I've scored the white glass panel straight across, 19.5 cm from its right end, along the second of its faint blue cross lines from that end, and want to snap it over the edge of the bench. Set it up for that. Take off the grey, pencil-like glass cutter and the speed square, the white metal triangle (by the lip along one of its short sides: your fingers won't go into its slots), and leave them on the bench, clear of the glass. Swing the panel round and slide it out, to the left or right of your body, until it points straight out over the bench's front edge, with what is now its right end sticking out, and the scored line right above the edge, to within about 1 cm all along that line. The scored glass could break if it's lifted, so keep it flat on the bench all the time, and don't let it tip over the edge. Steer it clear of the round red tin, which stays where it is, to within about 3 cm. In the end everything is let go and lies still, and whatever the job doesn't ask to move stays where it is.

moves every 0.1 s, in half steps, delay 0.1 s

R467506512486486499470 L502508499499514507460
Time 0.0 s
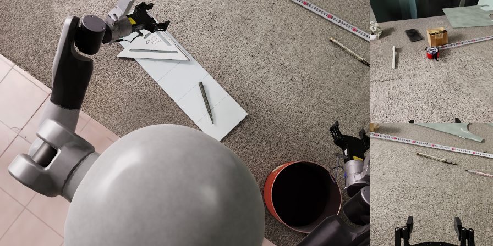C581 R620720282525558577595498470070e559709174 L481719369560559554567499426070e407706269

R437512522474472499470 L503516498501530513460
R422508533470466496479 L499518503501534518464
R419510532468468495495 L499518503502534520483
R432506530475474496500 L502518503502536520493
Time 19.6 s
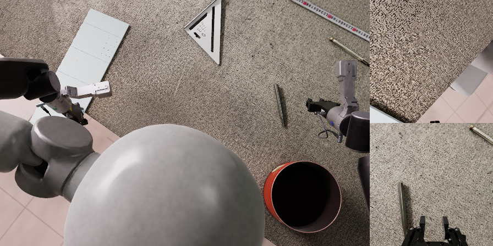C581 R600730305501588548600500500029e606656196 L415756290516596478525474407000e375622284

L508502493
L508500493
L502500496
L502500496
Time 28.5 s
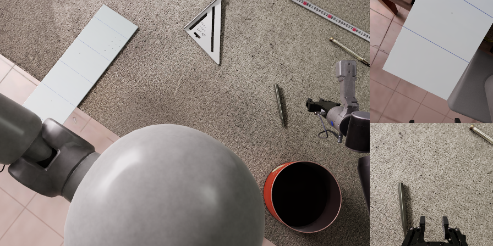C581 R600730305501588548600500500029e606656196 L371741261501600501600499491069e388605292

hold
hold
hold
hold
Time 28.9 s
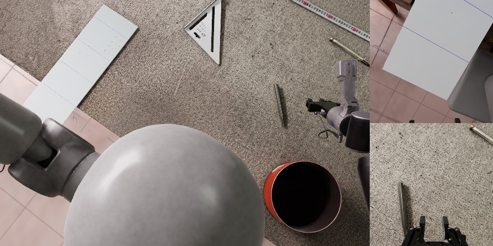C581 R600730305501588548600500500029e606656196 L371741261501600500600499491069e388605292

hold
hold
hold
hold
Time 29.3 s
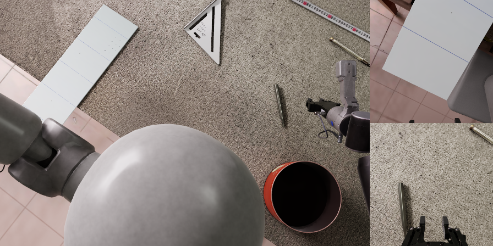C581 R600730305501588548600500500029e606656196 L371741261501600500600499491069e388605292

done
